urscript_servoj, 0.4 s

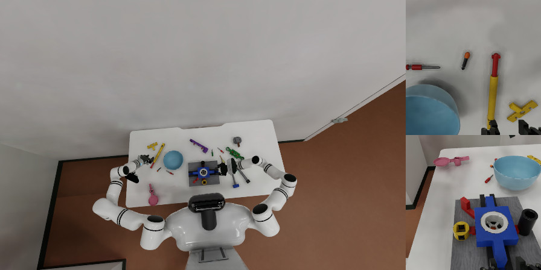R joints 32 77 36 73 -53 45 -95, 289 -102 105, 1 70 -71, 100 -1 0, 30. L joints -23 -64 126 68 -100 -41 215, 424 372 132, 44 -24 -87, 49 87 1, 34. Camera 74 11 1396, 36 -2 -93, -10 -100 -1
servoj([0.5610, 1.3510, 0.6275, 1.2660, -0.9232, 0.7933, -1.6600]) # right
rq_move(124) # right
servoj([-0.3997, -1.1097, 2.1977, 1.1870, -1.7490, -0.7095, 3.7594]) # left
rq_move(107) # left

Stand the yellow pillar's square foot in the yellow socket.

rq_move(123) # right
servoj([-0.3820, -1.2054, 2.1955, 1.0866, -1.7516, -0.6786, 3.8580]) # left
rq_move(102) # left
